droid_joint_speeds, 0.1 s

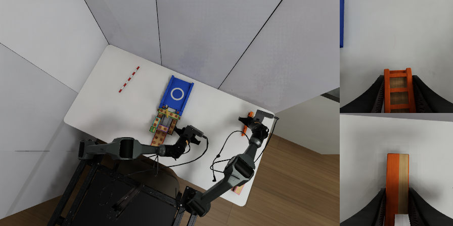R joints -20 138 -103 18 32 -34, 552 -448 25, 48 3 -88, 6 -100 0, 23. L joints -68 141 -102 59 45 -100, 343 -142 49, 69 -11 -72, -13 -99 2, 31. Camera 153 -96 1151, 20 10 -97, 42 -91 0

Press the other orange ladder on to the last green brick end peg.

[0.23, -0.42, 0.20, -0.84, 0.48, -0.09, 1.00, 0.01, -0.64, 0.17, -0.51, 0.14, 0.36, 1.00]
